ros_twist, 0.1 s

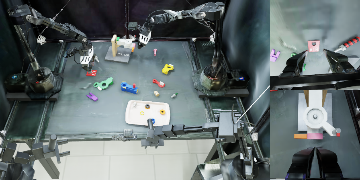R 244 -72 102, 9 40 -91, 98 -22 1, 0. L 126 217 45, 1 -3 -100, 100 -10 1, 59. Camera -883 -16 1017, 65 -2 -76, -2 -100 0

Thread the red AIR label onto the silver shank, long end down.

right_twist: {linear: {x: 0.000, y: 0.000, z: 0.000}, angular: {x: 0.00, y: 0.00, z: 0.00}}
right_gripper: {position: 0.000}
left_twist: {linear: {x: 0.000, y: 0.000, z: 0.000}, angular: {x: 0.00, y: 0.00, z: 0.00}}
left_gripper: {position: 0.060}
